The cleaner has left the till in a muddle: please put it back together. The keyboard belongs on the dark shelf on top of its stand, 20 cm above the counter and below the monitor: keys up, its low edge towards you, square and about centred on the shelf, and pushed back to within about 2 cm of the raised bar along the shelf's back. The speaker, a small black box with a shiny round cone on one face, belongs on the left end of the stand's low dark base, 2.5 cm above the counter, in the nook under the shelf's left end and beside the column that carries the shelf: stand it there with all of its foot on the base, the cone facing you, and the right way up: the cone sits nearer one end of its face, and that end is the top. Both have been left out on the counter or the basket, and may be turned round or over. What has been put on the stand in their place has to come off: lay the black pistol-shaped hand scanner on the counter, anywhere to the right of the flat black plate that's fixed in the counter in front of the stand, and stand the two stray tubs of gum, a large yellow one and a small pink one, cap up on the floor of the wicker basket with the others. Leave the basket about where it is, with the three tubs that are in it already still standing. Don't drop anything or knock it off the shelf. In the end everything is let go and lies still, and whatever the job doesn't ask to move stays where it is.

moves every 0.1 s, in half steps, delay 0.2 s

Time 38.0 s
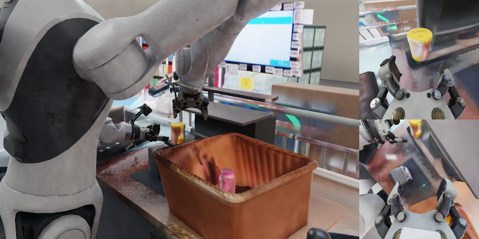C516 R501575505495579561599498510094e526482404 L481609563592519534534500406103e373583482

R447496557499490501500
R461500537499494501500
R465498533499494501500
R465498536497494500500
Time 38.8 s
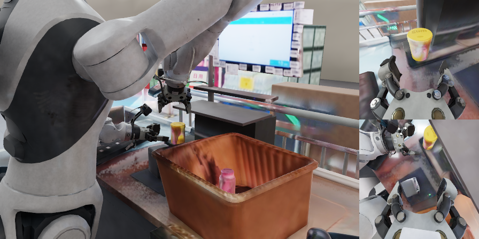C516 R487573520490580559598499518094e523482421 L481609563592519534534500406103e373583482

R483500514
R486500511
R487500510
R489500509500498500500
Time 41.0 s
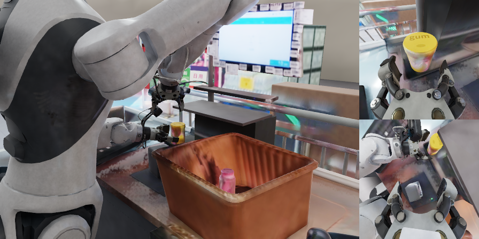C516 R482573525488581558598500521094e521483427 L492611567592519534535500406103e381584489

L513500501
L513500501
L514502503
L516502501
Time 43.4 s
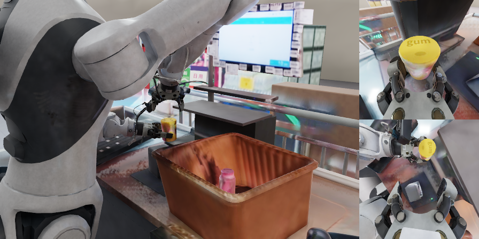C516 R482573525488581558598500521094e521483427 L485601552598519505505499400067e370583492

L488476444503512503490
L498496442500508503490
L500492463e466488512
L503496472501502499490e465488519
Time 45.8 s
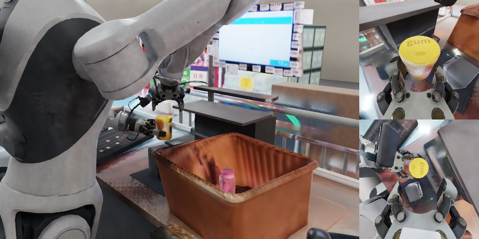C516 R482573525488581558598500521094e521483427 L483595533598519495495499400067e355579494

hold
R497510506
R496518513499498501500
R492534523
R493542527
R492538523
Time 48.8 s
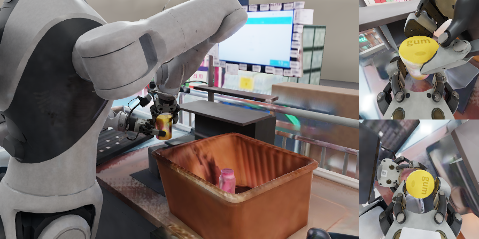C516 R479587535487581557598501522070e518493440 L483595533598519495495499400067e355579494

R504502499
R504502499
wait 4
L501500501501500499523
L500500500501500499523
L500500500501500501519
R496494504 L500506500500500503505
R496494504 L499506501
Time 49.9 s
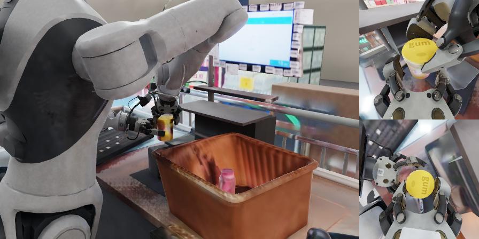C516 R480588535487581557598500521070e518493440 L483594533598518495495500400088e355579494

R494496503 L499506501
R496496501 L499508501
R496498501 L483504503
R496498501 L469502503
R496488501 L443500506
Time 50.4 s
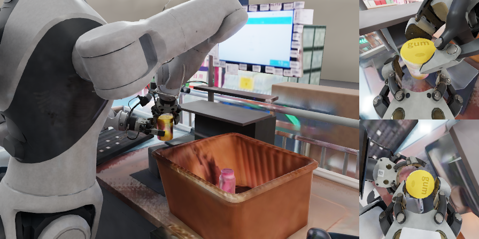C516 R480588535487581557598500521070e518493440 L483593533598518494494500400089e353578494

R496478501 L429498509503500503500
R496476501 L436502510e441468506
R498466490501496499490 L444508523509502503500e448466522
R503456477503494497490 L440512536516504504500
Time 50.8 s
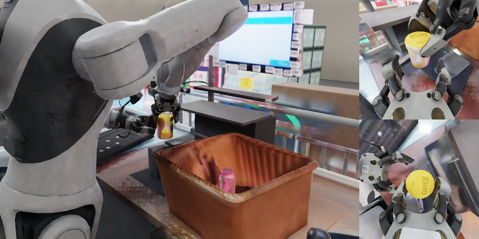C516 R480585535488581557598500521070e518491438 L472591535598518495494501400089e346574494

R506460483 L452516534514502506500
R511468466506494497490 L465522538516504504493
R515470448506488494490 L468524550521506504493e479472553
R522468435506488494490 L467524563524504504495e478466562
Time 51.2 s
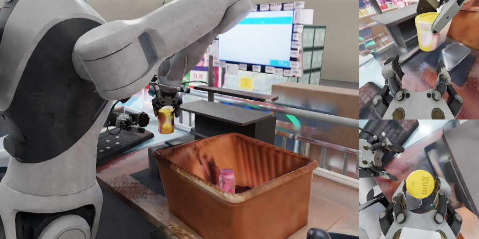C516 R481579530487580558597498525070e520487432 L463592540598518492490511401087e339569499

R515478462506494497490 L478518537516504504500
R514480460506494497490 L473518533513504504488
R515476445506488494490 L466514540520506503488
R522470435506488494490 L458518551525506503492e482464544
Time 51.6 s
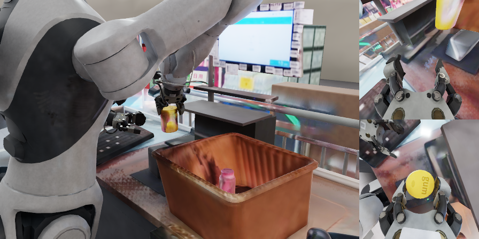C516 R484575521486579560595494530070e522483422 L459594548598519492487522403081e336565506

R517478457504492496490e512494439 L471512538517504503500e486470537
R517478457503494497490e511498438 L464514531516506504500
R518476445503492497490 L454508533520508500500
R525472435504492496490 L444512540523506500500
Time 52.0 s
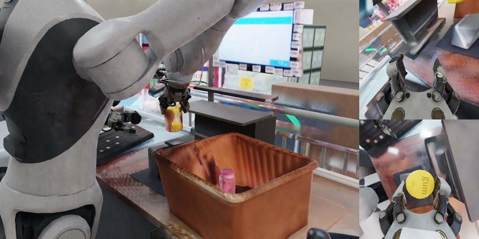C516 R488571510484578561592489538070e525480408 L452595555597520489482537409071e333559513

R518480456 L459512527514504503500
R519480457501498499490 L454510524514504503492
R522478443497496497490 L442504527520506500492
R528474438 L431508533524508501495
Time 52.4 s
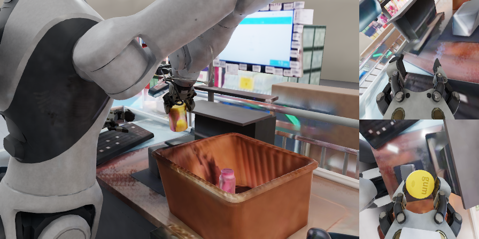C516 R492567499483578561590487542070e525480394 L443595560597519486479549415068e331554517

R519480460 L452506523516506501500
R521482459497500500490 L452506523516504501500
R526482445493500499490 L442504525520506500500
R533476440496502499490e488536418 L432506532521508501500
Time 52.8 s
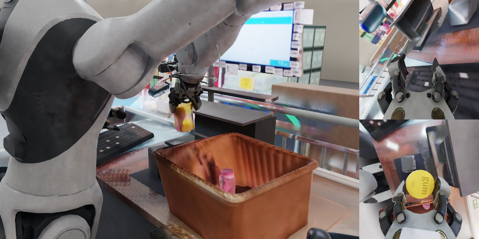C516 R497564488483580558589487544070e524482380 L433594565597519484476560424063e328549519

R521480462497502500490e492532442 L452506523516504501500
R521482464496504501490 L456506522516504501492
R526482447490504502490 L448506522520506500492
R533480440489508503490 L439508527523506500495
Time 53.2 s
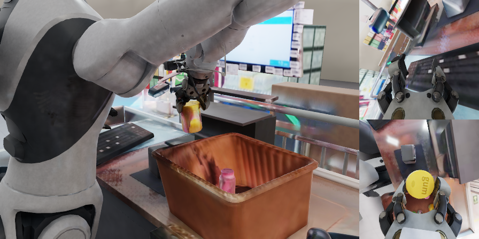C516 R502562479484582555590489543070e522486369 L424594568596519482473569432062e327545521

R524482464494506503490 L456508519516504501500
R524482464494506500490 L462510516516502501500
R531484449489508500490 L458510517521504498500
R535482442489508503490 L451514519523504500500e500486511
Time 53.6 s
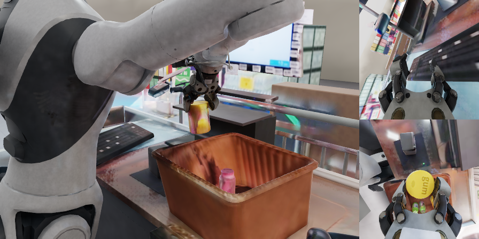C516 R508559467486587547592493540070e519493359 L415594572596520480472579445056e326543522

R524486467494506503490 L468510516514502500500e499484513
R522492469496506501490 L468514510517504500500
R529502447492506503490 L460520509527504498500
R526500456496506504490 L465518510523502500500
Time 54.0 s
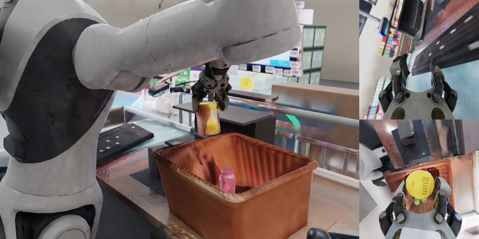C516 R514558457487591540593497535070e517503353 L408596574596521479472586458056e326542523

R524512464499506504490 L469522506524500498500
R527528459499506504490 L466530503531500497500
R514522474503504506490 L475526500521500498500e497494500
R508530486509502506490 L479526499520498497500e496492501
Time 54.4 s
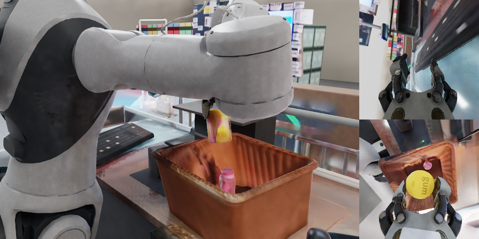C516 R521562445488593535595501531070e515520349 L401600575596522481474594477056e326543522

R513552476507502504490 L477534495527500498500
R507552476506502506490 L479532493521498498500
R501556484506502506490 L483528497518498498500
R503564491510502504490e453538479 L482528499523498497500
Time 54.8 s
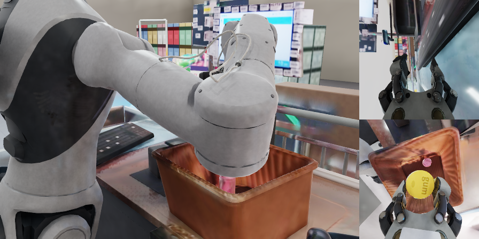C516 R523570442486591540595502530070e509535346 L398604574596521484477597493056e326544521

R498572490513500507490e446532475 L482528499524498496500
R497548489506500506490 L489518500513496498500e499498501
R499546493507502504490 L493510501507498501500e497490506
R501558496511500503490 L490512499509500503500
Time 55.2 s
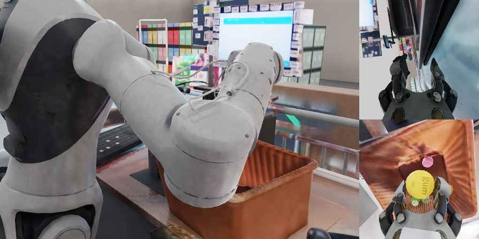C516 R524582440484588545596502529070e500543342 L396609573597520489480598506056e327547519

R499574493513500507490e459514485 L490514499510500498500
R497550497510500504490e479492485 L492512500506498500500
R496546490504500504490 L496506501
R499544496506500503490 L497502503
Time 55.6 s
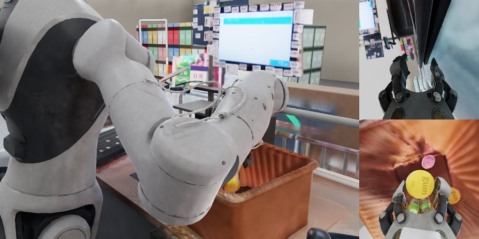C516 R525593439483584552596501529070e493547341 L395611573597521489481597511056e326547519

R499544496506500503490 L494502503
R499532501507500501490 L496502504
R500524503e497498497 L496502504
R500520503e506484494 L496502501
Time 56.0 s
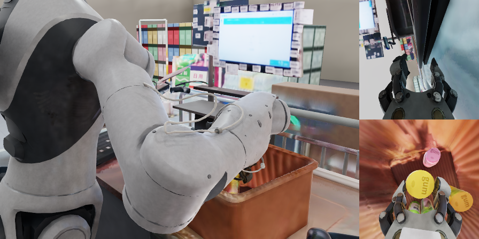C516 R525602438483582555595500530070e490549340 L395611573597521489481597511056e326547518

R497518497 L496502501
R499514499 L497502503
R499510501 L497502503
R500506503e513478493 L496502504
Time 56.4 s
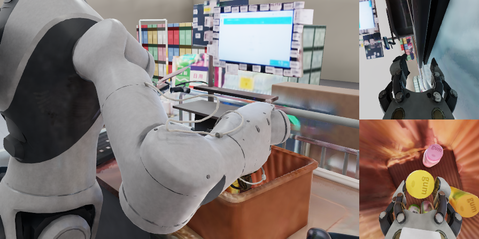C516 R525606438483581556596500529070e490548339 L395611573597521489480597511056e326547518

R500504503e517470491 L496502504
R500510497 L497502503
R499510499 L496502501
R499506501 L496502501
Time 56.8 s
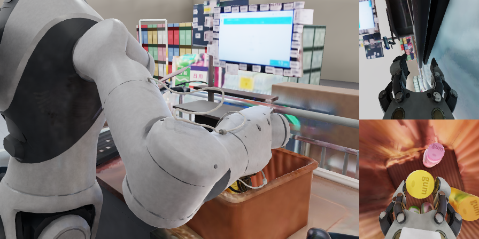C516 R525608438483581556596500529070e491546339 L395611573597521489480597511056e326547518

Re511480497 L497502503
Re510480496 L497502503
R499502496 L496502501
L496502501
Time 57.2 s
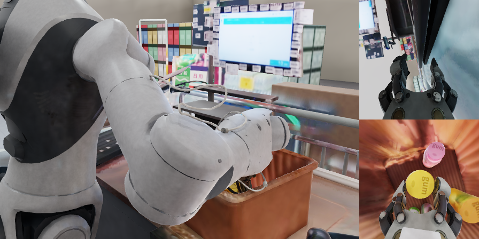C516 R525608439483581557596500529070e492544339 L395611573597521489480597511056e326547518

L497502503
L497502503
L496502501
L496502501
L497502503
L497502503
L496502501
L496502501
L497502503
R500500500501500501518 L497502503
R500500500501500501518 L496502501
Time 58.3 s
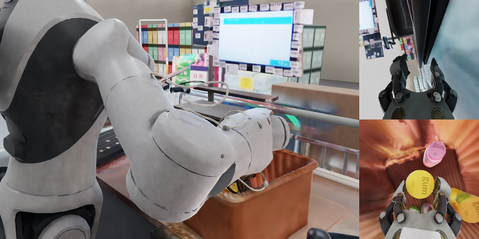C516 R525608439483581556596500530070e493544338 L395611573597521489480597511056e326547518

R501500501501500501515 L496502501
R501496504 L497502503
R501494504 L497502503
R501494507 L496502501
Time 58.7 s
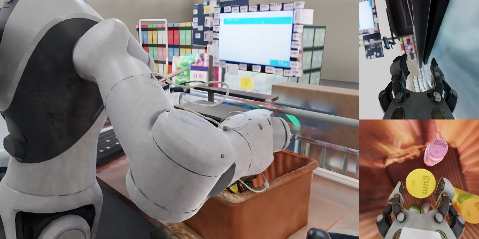C516 R525609438482581556595501530086e493543338 L395611573597521489480597511056e327547519

R501494507 L496502501
R501472504 L503502503500502500500
R503450503 L507502504500504500500
R503432506 L517504508499506501488
R501426504 L523506508497508503488
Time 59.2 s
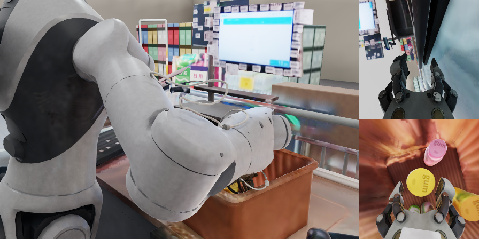C516 R525605437482581556595501530087e493542338 L396611573597521487481597512056e328548520

R503434506506500497500 L523504508500508503492
R499438521511496494500e504480496 L523504508500508503491
R492434534517492494500e508482497 L524506507499510501492
R493452527511494497500 L518504507500506500495
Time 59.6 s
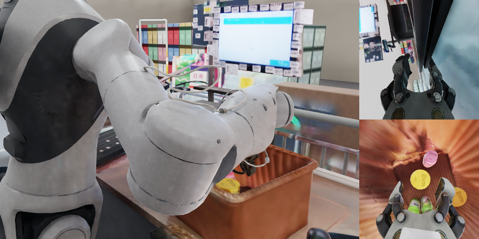C516 R525594438482580557595499531087e493540337 L400611573596521482480597511043e331549522

R490462538517492494500 L517504506e506492514
R486458557525488491500 L517508500e502488513
R486462551523488494500 L513506498
R486462551521488493500 L516504498
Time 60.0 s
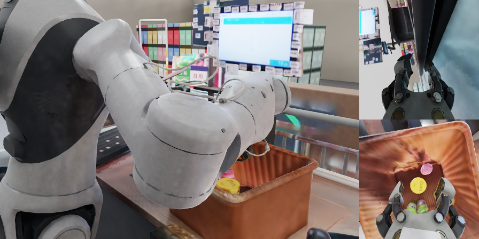C516 R523584446482573566592490537087e495538337 L405612574595521478481598511037e334550525

R484458562525486491500e526492511 L517504500
R484462554524488493500e526486508 L514504500
R483466551521488493494 L514506497
R482462558525486491494 L517506497
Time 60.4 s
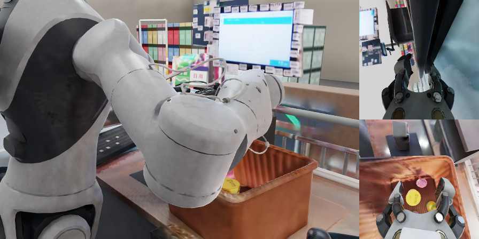C516 R521578456480565573589480542087e498538339 L408613573595521478481597512037e334550526

R485464550521486493500 L516506498
R482462550523484491500 L517506497
R478458557528482488500 L521506496
R483470537518488496500e531466514 L514504497e503496508
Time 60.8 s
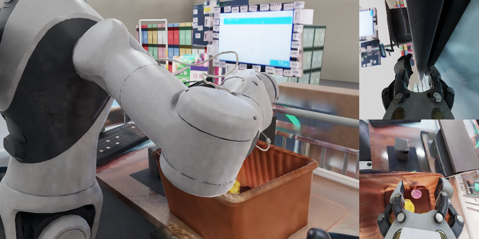C516 R517571467475553581582467547081e504535342 L412614572595522478481597512037e335551526

R482474530517484494500e533458515 L508504500e503494508
R472472537523478491500 L506504503
R462472533524474490500 L503502503
R459476524523472488500
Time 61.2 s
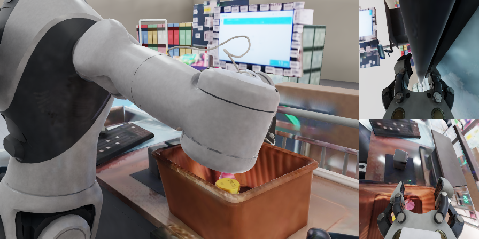C516 R513566475468541585574455550081e511527346 L415614571595521478481597511037e335550527

R458480515523470488493 L497502503501500501464
R453486507518468487493 L497502503501500501464
R452492500517468489500 L499500504501500501476
R450494496517468489500 L499500504501500501475
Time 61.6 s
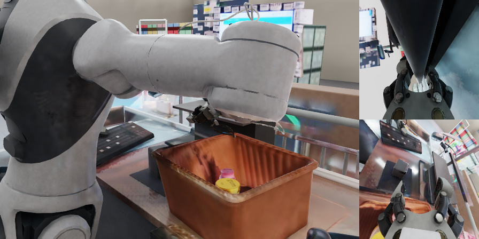C516 R504561479453531583558440555075e519515353 L415614571595522478481597512026e335551527

R458494500518468487500 L499500504500500500475
R463490506520470486500
R473490513520472486500
R479488519523472486500
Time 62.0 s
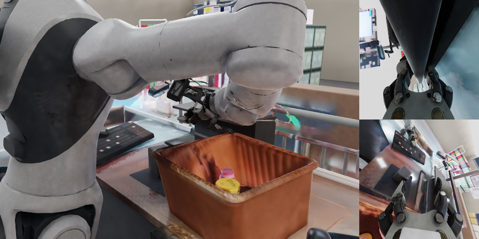C516 R495560479439526575538427557075e525506362 L415614571595522477481597512026e335551527

R488488527522474483500
R490488533522476483500
R500484540525476483500
R506484545528478483500
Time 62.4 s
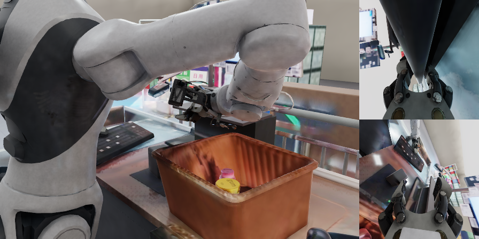C516 R493558483430523568522416550075e529502373 L415614571595522477481597512026e336551527

R512484551530480481500
R512486548525482483500
R510490532517488489500
R506490525514490491500
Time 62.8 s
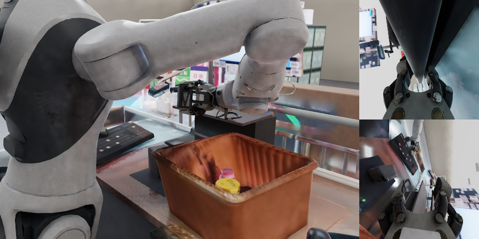C516 R495555492423520561503406535075e533500386 L415614571595522477481597512026e336551527

R506488525514490491500
R506486525514490491500
R506488520513490493500
R503492514510492496500
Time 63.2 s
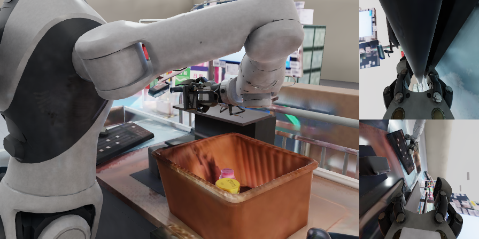C516 R497554498420520557493403524075e534501394 L415615572595522477481597512026e336551527

R502492513508494497500
R502492510507496496500
R502492510507496496500
R502490510507496499500
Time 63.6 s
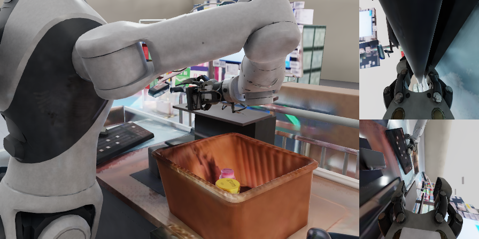C516 R498553501419519555489402518075e534501399 L415615572595522477481597512026e336551527

R502490510507494499500
R500492508506496497500
R499492504
R499492501
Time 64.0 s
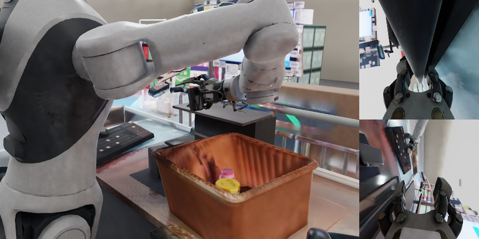C516 R499553503418519554487402515075e534502401 L415615572595522477481597512025e336551527

R500492500
R499492499
R499492499
R499492499
R499492499
R499492499
R500494500
R499496501
hold
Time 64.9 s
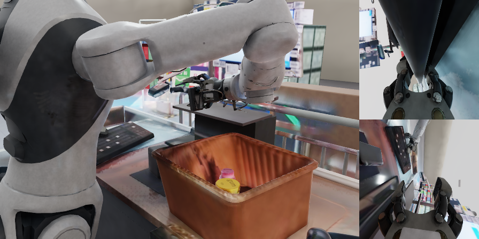C516 R498552503418519554486402514075e534502401 L415615572595522477481597512025e335550527

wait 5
L500494500
L500488500
L503472494499502499490
L508458489499504496490
L517450483496506490490
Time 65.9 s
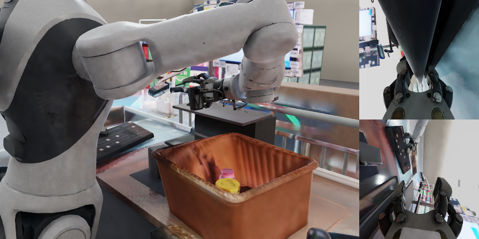C516 R498552503418519554486402514075e534501401 L415613571595522477480597511025e334549527

L521448476493508487490
L517462477494508489490
L511474486497506494490
L507486493
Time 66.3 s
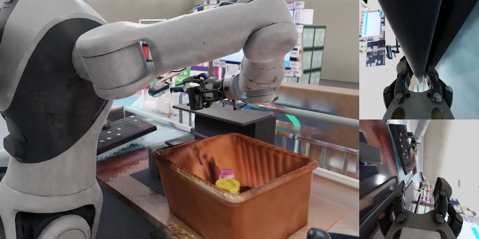C516 R498552503418519554486402514075e534501401 L418604568595514473488599507025e332546527

L504492496
L501496499
L501496499
L501496499
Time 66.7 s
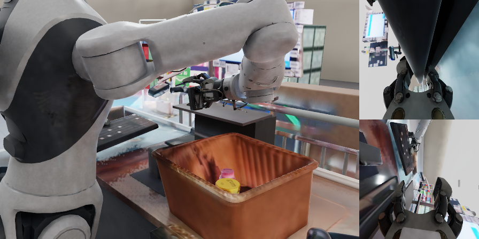C516 R498552503418519554486402514074e534501401 L419602567595513472489599507025e332546527

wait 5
L503490480499508499490
L507478459497514497490
L511470443497520497490
L509468436497522497490
L509468436494522497490
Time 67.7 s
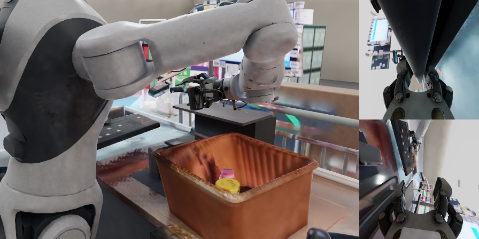C516 R498552503418519554486402514074e534501401 L420598560593511464491599507025e331544528

L511468435494522497490
L511468435497522497490e496468516
L511468435497522497490e499466518
L509470433496524499490
